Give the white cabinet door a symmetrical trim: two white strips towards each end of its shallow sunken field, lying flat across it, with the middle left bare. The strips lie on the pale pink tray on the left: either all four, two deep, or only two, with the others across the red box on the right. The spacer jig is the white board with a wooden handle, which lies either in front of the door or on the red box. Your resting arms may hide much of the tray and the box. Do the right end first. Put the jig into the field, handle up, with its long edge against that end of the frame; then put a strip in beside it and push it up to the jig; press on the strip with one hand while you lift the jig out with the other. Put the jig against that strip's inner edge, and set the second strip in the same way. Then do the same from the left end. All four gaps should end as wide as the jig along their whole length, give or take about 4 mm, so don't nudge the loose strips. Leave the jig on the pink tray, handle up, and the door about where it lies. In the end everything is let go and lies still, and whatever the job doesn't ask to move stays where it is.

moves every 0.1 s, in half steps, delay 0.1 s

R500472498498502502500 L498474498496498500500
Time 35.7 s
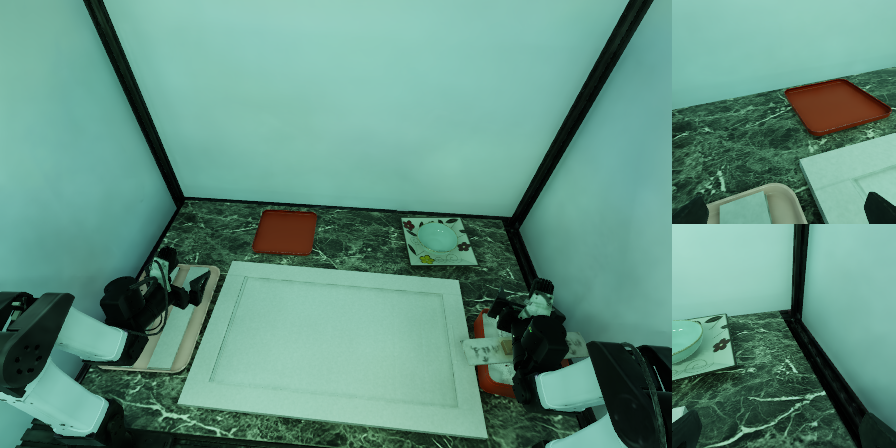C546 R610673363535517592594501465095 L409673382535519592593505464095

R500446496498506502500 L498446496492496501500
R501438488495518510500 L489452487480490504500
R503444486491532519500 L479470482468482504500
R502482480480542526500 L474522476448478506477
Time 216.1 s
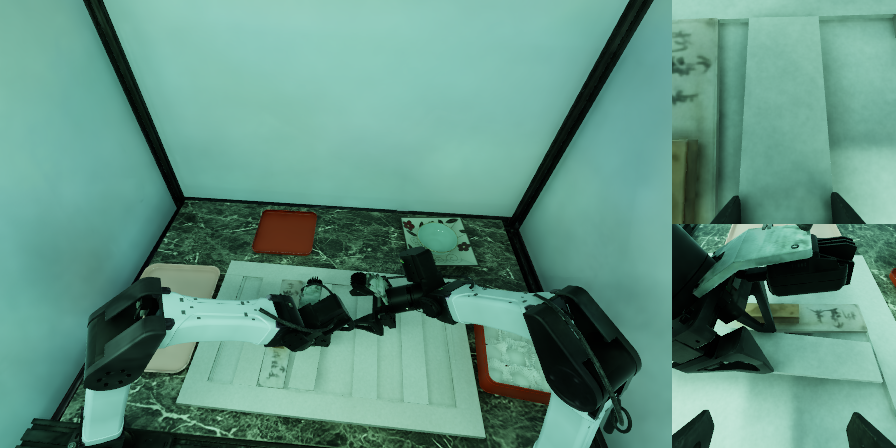C546 R508677355412547508509500600080 L486692353509583555599498488053

L489526509512494505500
L487530509512494505500
L485530507511494507500
L485530509511494507500
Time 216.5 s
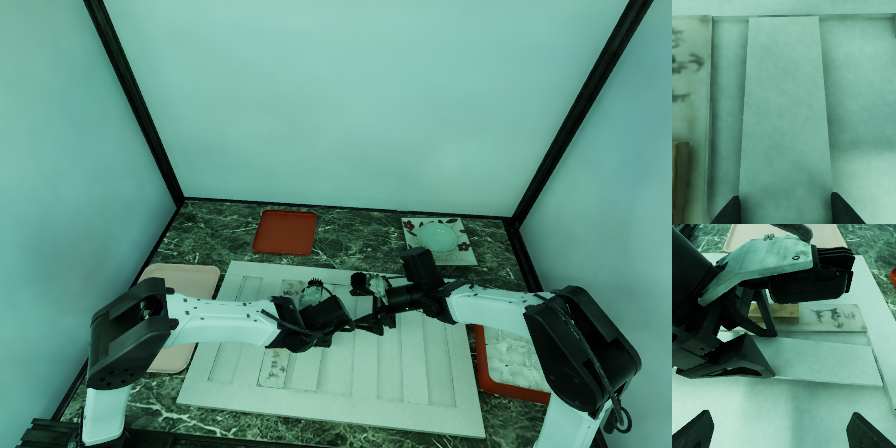C546 R508677355412547508509500600080 L486694353509583555599497488053

L485524509513494507500
L485520509512494505500
L485516507513494507500
L485514507511494507500
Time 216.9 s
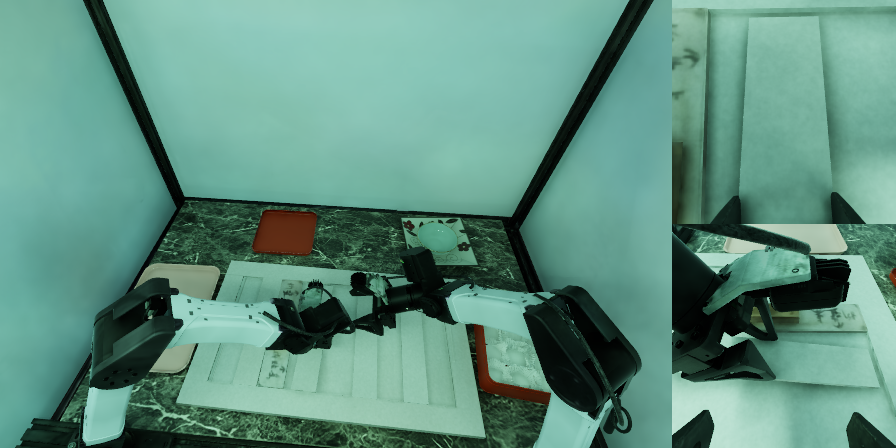C546 R508677355412547508509500600080 L487696353509583555599497488053

L485514507511494507500
L485514507511494507500
L485512507510494505500
L488508507508496505500
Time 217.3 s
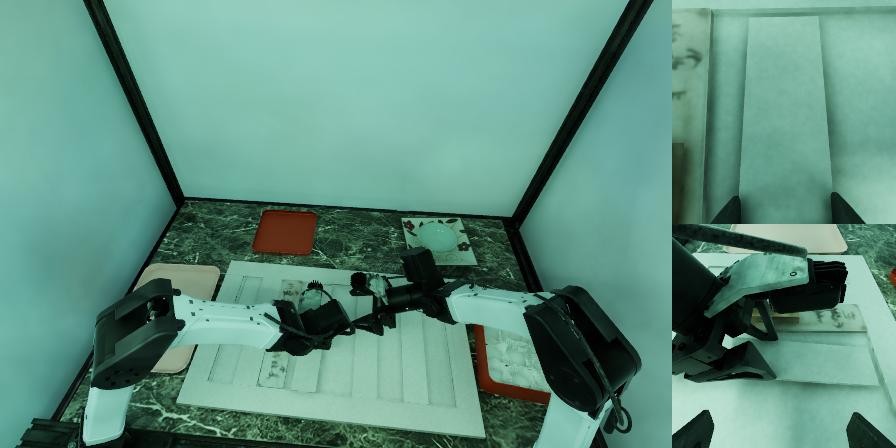C546 R508677355412547508509500600080 L486697354508582557599498489053

L492504505504496502500
L496500504
hold
hold
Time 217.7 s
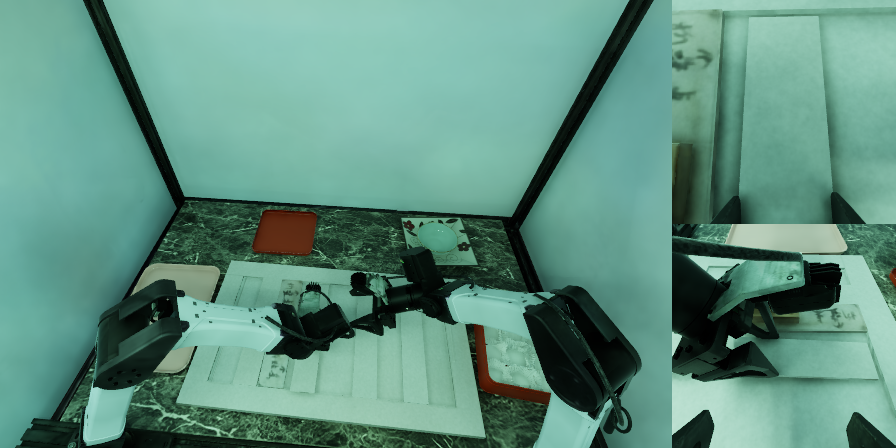C546 R508677355412547508509500600080 L485698354505580560600500491053

hold
L498500504
L499500508
L499500510
L499502512
L501502512
L499502516
L499506512502502500500
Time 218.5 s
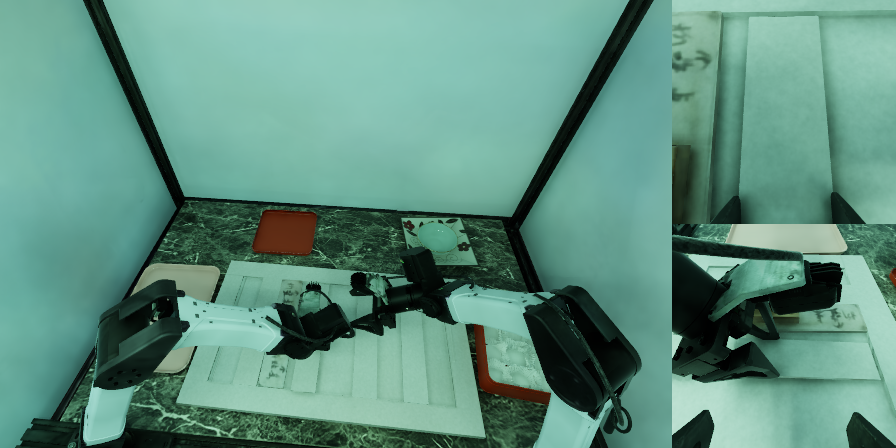C546 R508677355412547508509500600080 L485698354506580560600500491053

L501506508
L500508504504502500500
L500510502
L498506502506502502500
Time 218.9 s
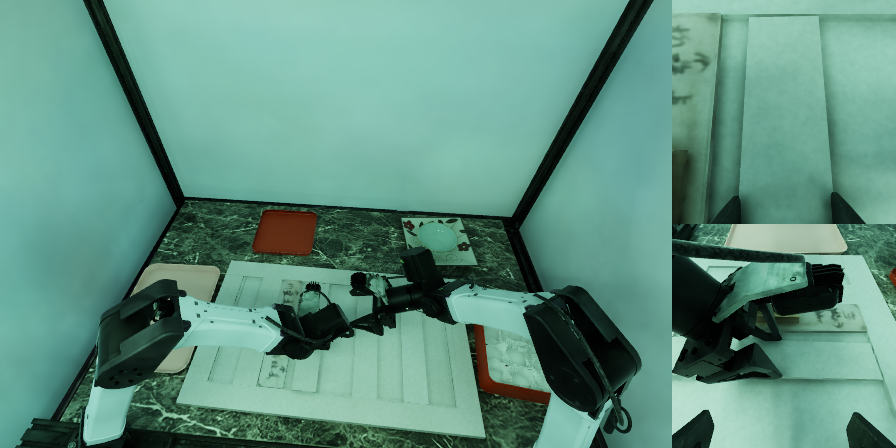C546 R508677355412547508509500600080 L485698355507579561600499491053

L498504502
L498502502
hold
hold
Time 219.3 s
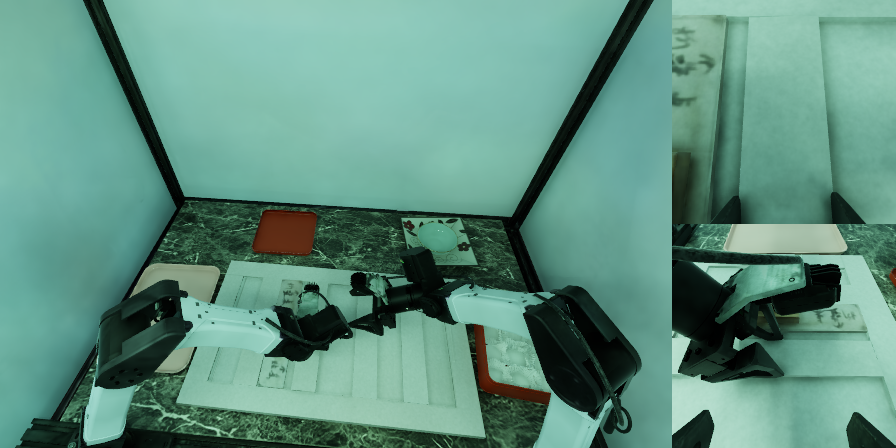C546 R508677355412547508509500600080 L484699356506578563600499492053

hold
L500500500500504502514
L500500500500504502512
L500500500500502502509
hold
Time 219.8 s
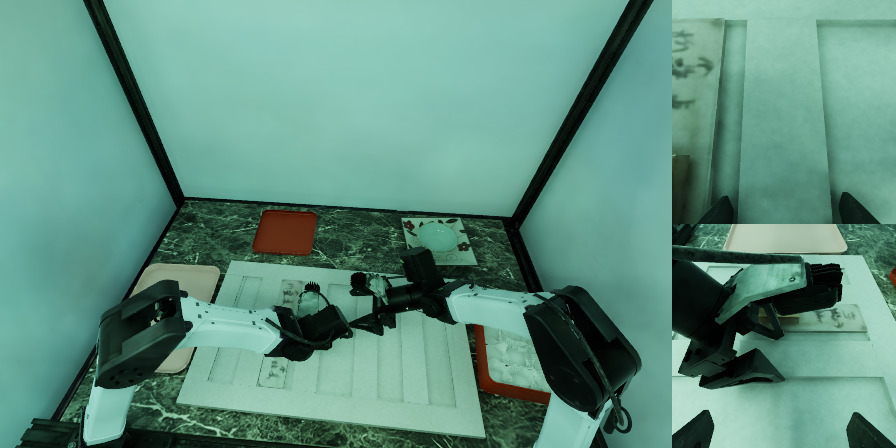C546 R508677355412547508509500600080 L485699356506577563600499491065

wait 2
L500494500500500498500
L502486500
L504470502502500494500
L508454503503500490500
L508424503503500490500
L506396504503500490500
L506402504503500490500
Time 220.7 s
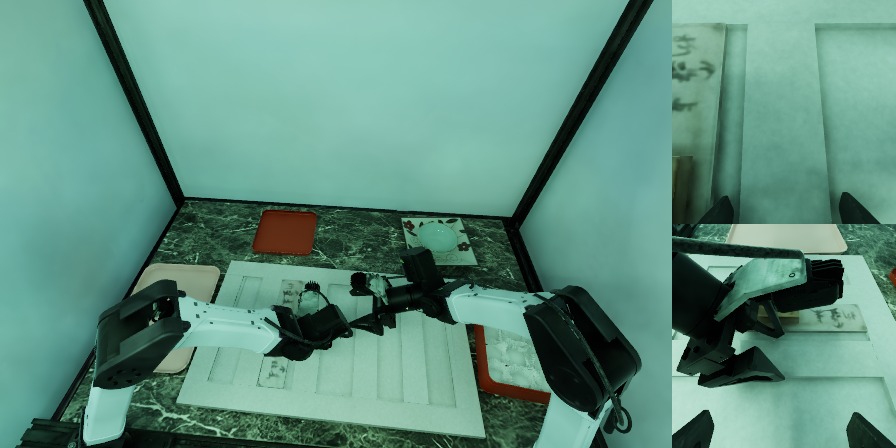C546 R508677355412547508509500600080 L484697356507577563600499491065

L486402503503502492500
L458414501502502496500
L456436499
L436458497498502502500
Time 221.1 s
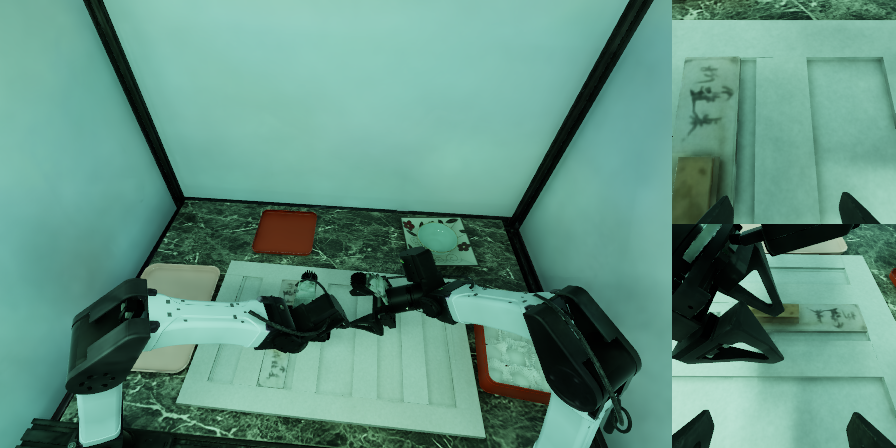C546 R508677355412547508509500600080 L483685355510576565599497489065

L420482502496500504500
L422498500496500506500
R480522502 L436512503
R462546503 L456526503498504496500
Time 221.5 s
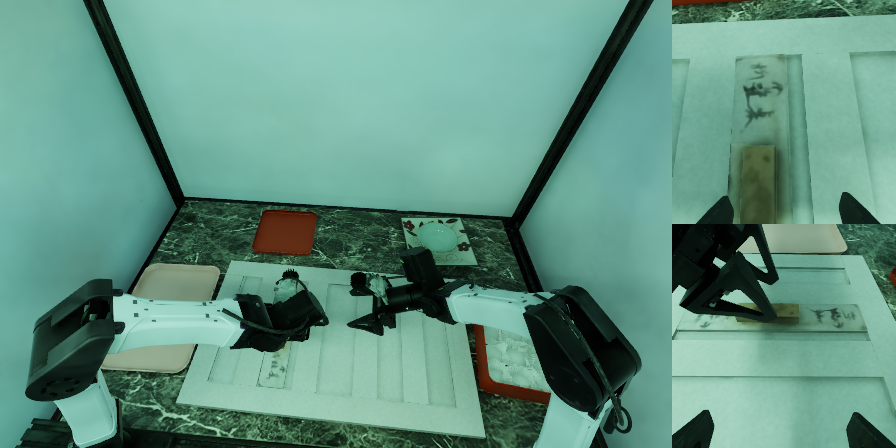C546 R508677355412547508509500600080 L471684355505577564599502489065

R462548503 L472526504498504494500
R452556502 L490528507499502492500
R446544502 L513518509501502486500
R444540506 L517524507501502486500
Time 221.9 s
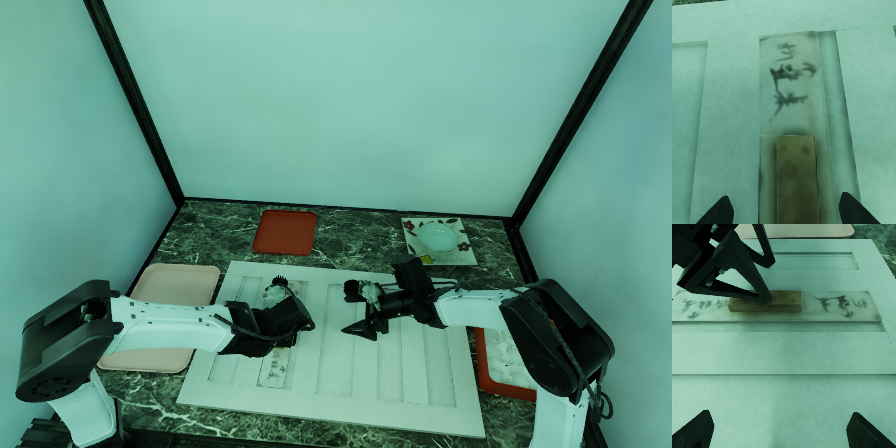C546 R504686355413549507509501600080 L464690354503577564599506489065

R452530506 L512524505499502490500
R462524507 L510522503497500492489
R469516508504502506500 L510514503497500492489
R471516508504502506500 L510508501495500492493
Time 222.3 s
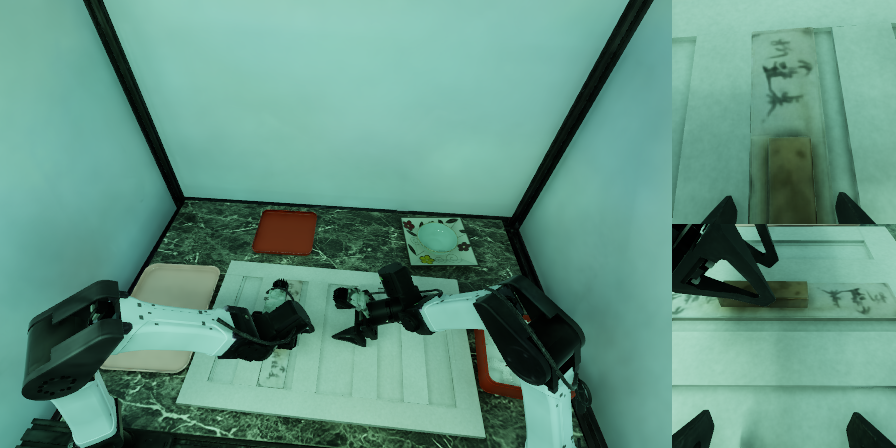C546 R499693355413549507509501600080 L465693355505576565599504488058

R474520504 L506508502496500494500
R476514500 L504510500496500494500
R478510500 L504514500496500494500
R480508500 L504516500496500494500
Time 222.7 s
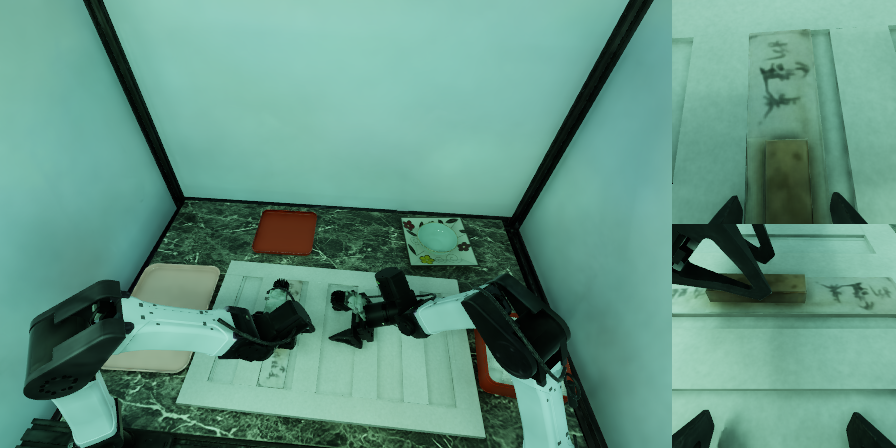C546 R497697356413548508510501600080 L466694355506576565599503488054

R482504499 L504514500496500494500
R484508499 L506514500496500494500
R482510497 L506514500496500494500
R484508497 L506514500496500494500
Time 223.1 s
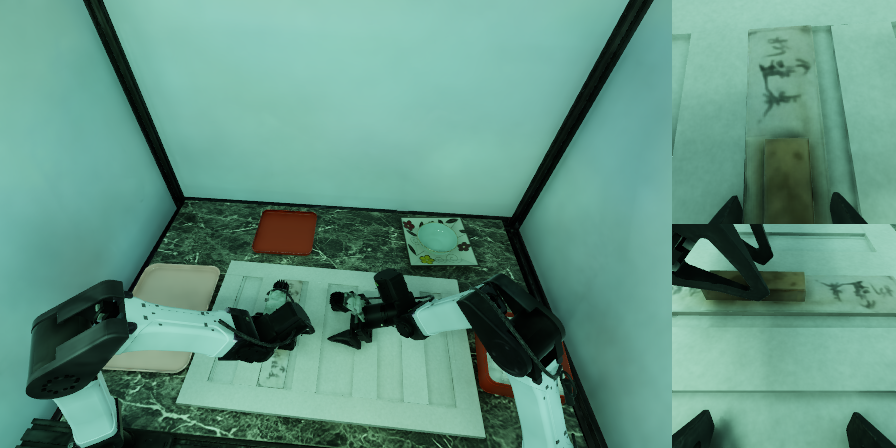C546 R496698356412547509510500600080 L466695355506575565599503488054

R484506497 L504512500494500496500
R486500497 L504510500494500496500
R486500495 L504506500496500494500
R486500495 L504506500496500494500
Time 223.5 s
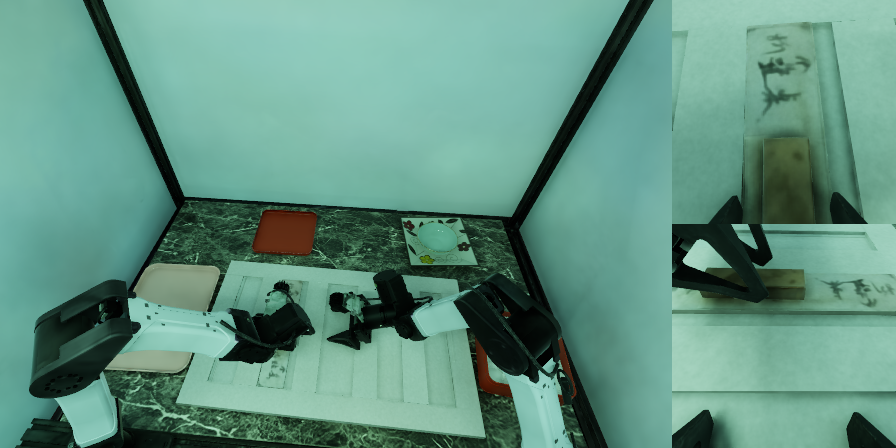C546 R496699357412547509510500600080 L466696355506576565599503488054

R488500495 L504506500496500494500
R488500497 L504504500496500496500
R494500498 L502504500
hold
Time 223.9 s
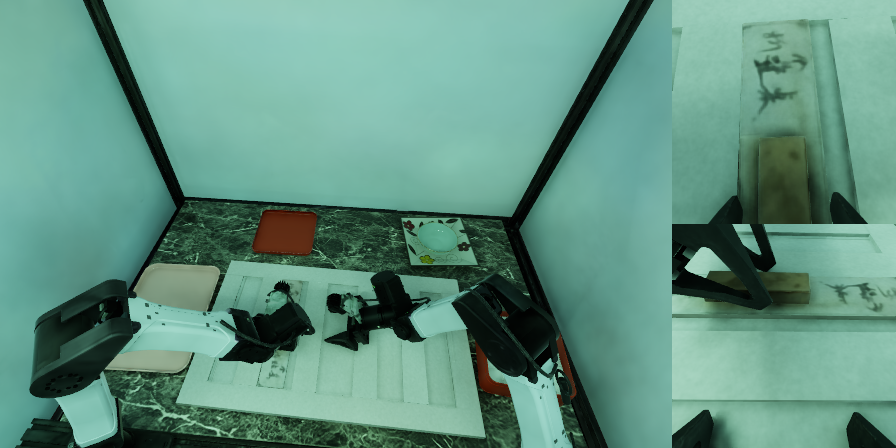C546 R495699356412547508509500600080 L466696355507576564599501488054

hold
hold
hold
hold
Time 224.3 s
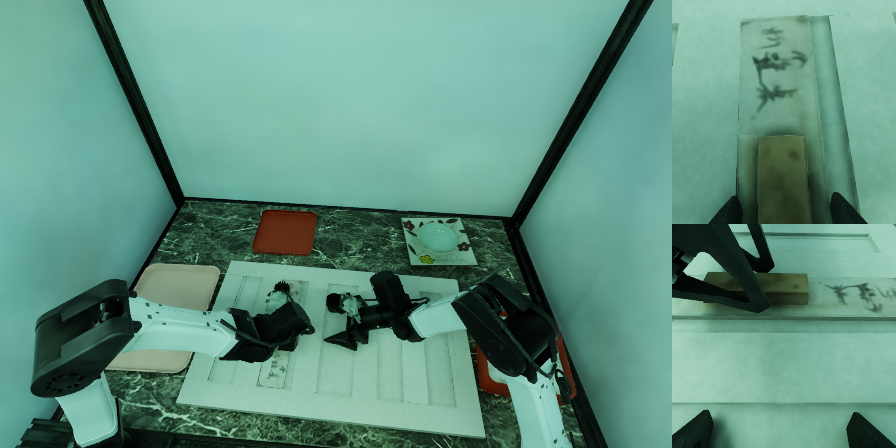C546 R494699356412547509510500600080 L466696355507577563599501487054

R502512498498500498500
R504526496494500496500
R504526496494500496500
R506524494494500494500
R500524494498500496500
R492524497
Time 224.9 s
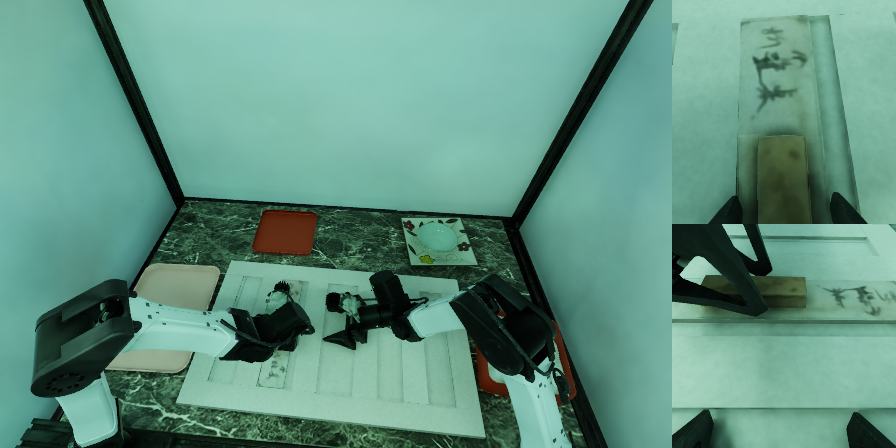C546 R494699357411546509510500600080 L466696355507577563599501487054

R488524497
R486524497
R487524493498500494500
R487524493498500494500
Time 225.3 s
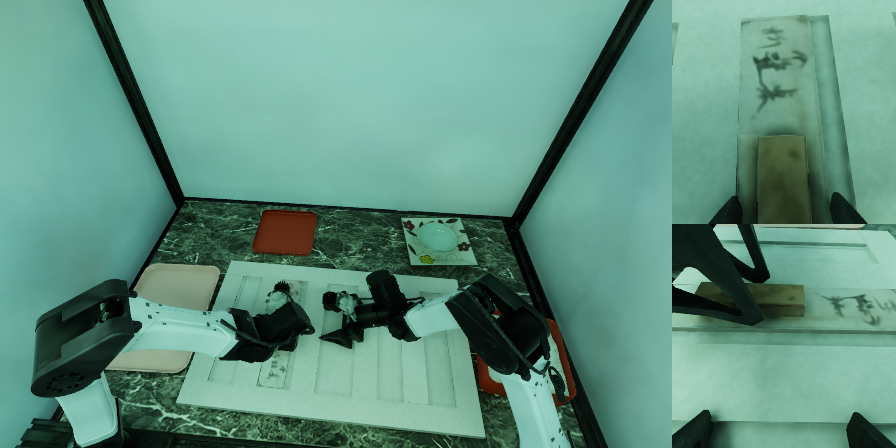C546 R491699358411544509509499600080 L466697355507577563599501488054

R487524493496500494500
R487526493495500492500
R491524491495502492500
R495522490495502492500
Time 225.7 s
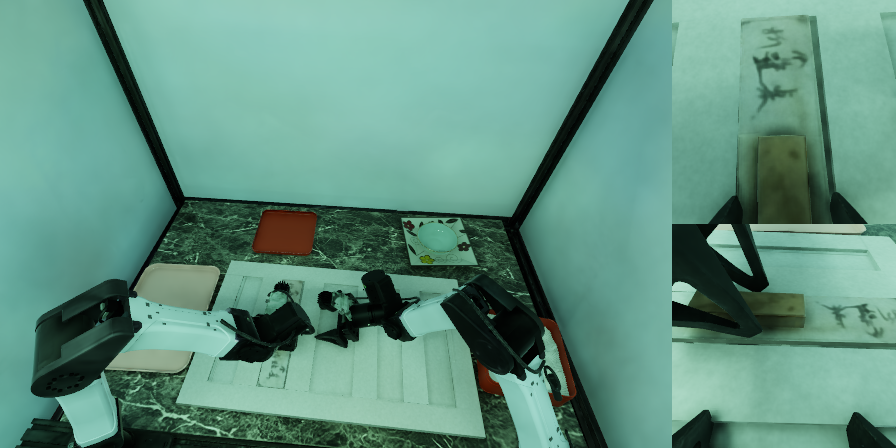C546 R488699358411544509509498600080 L466697355507577563599501488054

R499520490493502492500
R501518492493500492500
R501518492493500492500
R503520492493500492500
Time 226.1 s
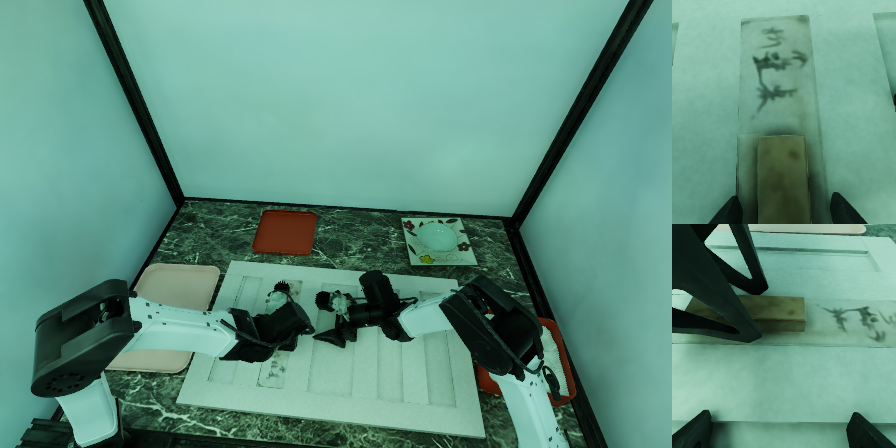C546 R487699358411544510510498599080 L466697355507577563599501488054

R503518490495500492500
R503518492495500492500
R503518492495500492500
R503518492495500492500
R505518492496500494500
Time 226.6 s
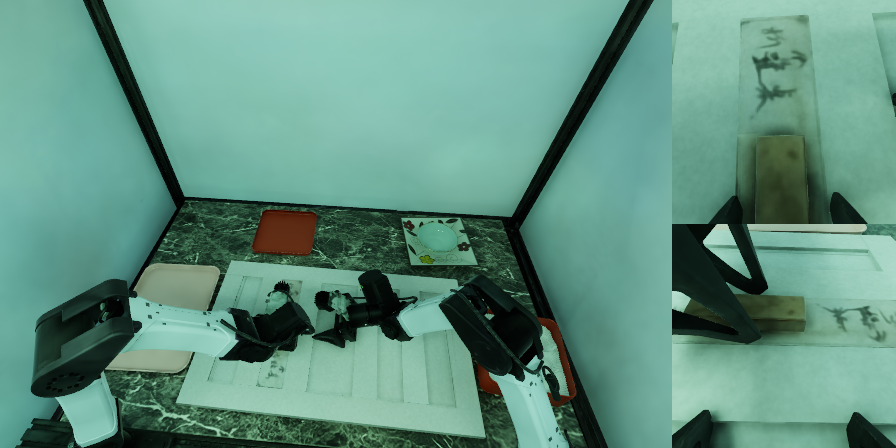C546 R487699358411545509510498600080 L466697355507577563599501488054

R505518492496500494500
R505518492496500494500
R505516492496500494500
R505516492496500496500
R505516492
R505516492
R505516492
R505514492
R505514492
R503512492
R503512492
R504512494
R504512494
R504512494
R504512494
R504512494
R504512494
R504512494
R504512494
R513506493 L498502502
R523500492 L498504502
R522480494500500500500 L496504502
R518460499504500502500 L496506504
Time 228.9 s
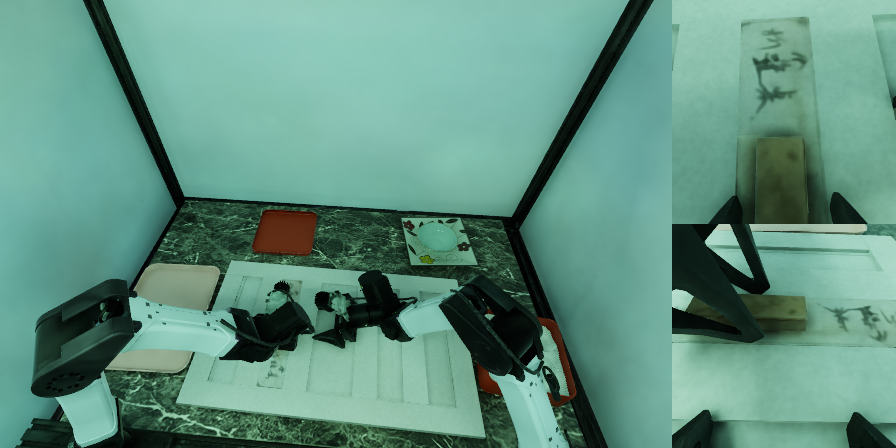C546 R487699357411544509510499600080 L466696355507577564599501488054

R513448507508500503500 L496504502
R507434513510500505500 L498504502
R503432518513500509500
R502432520513502511500
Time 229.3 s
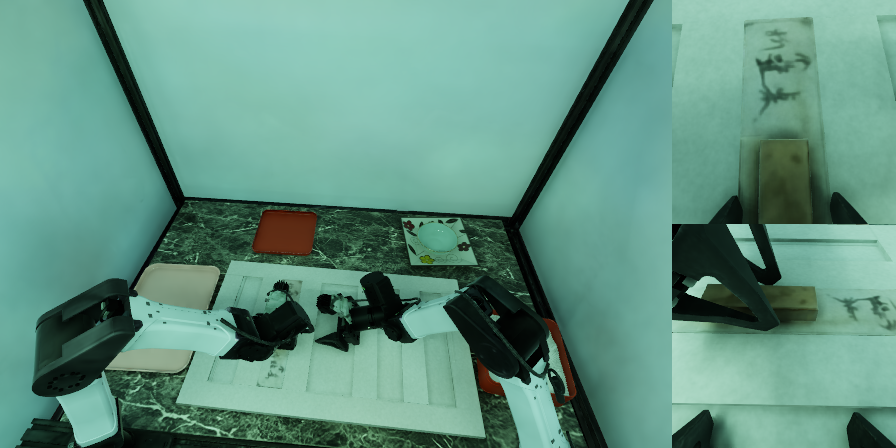C546 R489699355412547508509500600080 L466697355507577564599501488054

R500428522515502513500
R498428524515502513500
R496426524515502513500
R496428526515500513500 L500504498
